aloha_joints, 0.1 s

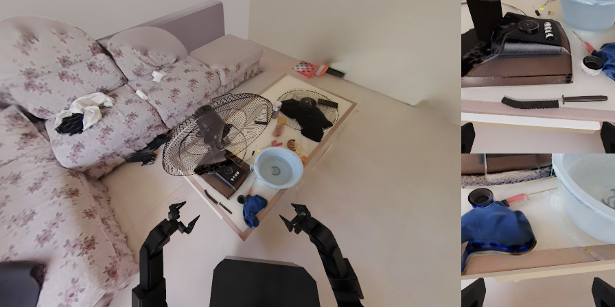R joints -28 19 22 -117 -38 5 77, 557 -74 139, 61 55 -57, 69 -73 3, 82. L joints 2 -51 22 96 72 -41 -55, 521 402 161, 74 -53 -40, -58 -81 0, 99. Torso joints 280. Base. Camera 419 163 908, 50 8 -86, 8 -100 -4
[0.030, -0.892, 0.390, 1.680, 1.254, -0.711, -0.959, 0.99, -0.484, 0.327, 0.376, -2.042, -0.671, 0.087, 1.344, 0.82, 0.280, 0.000, 0.000, 0.000]

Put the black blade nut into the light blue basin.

[0.030, -0.892, 0.390, 1.680, 1.254, -0.711, -0.959, 0.99, -0.531, 0.280, 0.453, -2.001, -0.647, 0.049, 1.353, 0.82, 0.280, 0.000, 0.000, 0.001]
